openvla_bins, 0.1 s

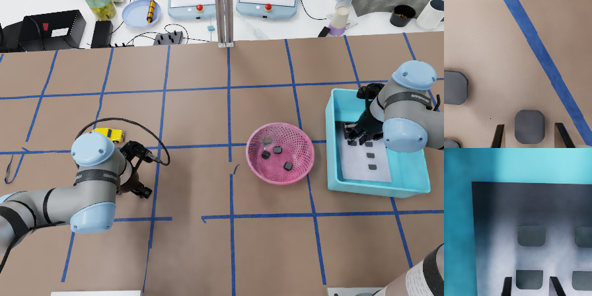R 429 -23 845, 5 42 90, 100 5 -8, 34. L -253 134 811, 5 42 91, 87 42 -24, 42. Camera 806, -5 -42 -91

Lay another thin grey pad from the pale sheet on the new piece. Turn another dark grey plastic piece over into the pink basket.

128 128 128 128 128 128 99 128 128 129 128 129 129 123
